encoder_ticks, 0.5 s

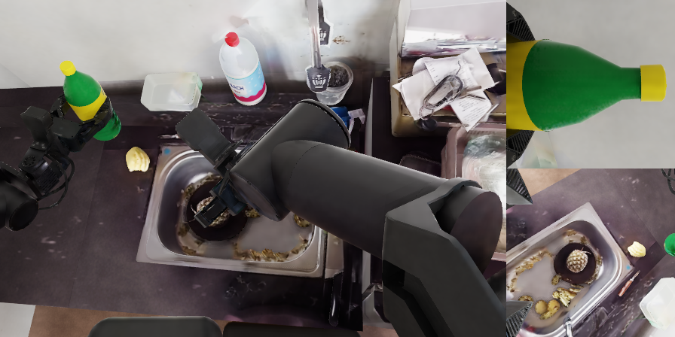R joints 20 -156 -41 -122 -149 32 1, 361 7 407, 17 42 -89, 78 -61 -14, 103. L joints 57 119 15 -93 94 -32 13, 644 403 314, 95 -15 -29, -21 -96 -19, 84. Camera 146 -199 1115, 34 20 -92, 7 -98 -19
2273,274,1586,659,355,2414,2056,103,2700,3399,2224,987,3119,1687,2198,84

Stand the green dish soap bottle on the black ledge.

2273,274,1586,659,355,2414,2056,103,2749,3421,2266,1045,3179,1674,2179,62
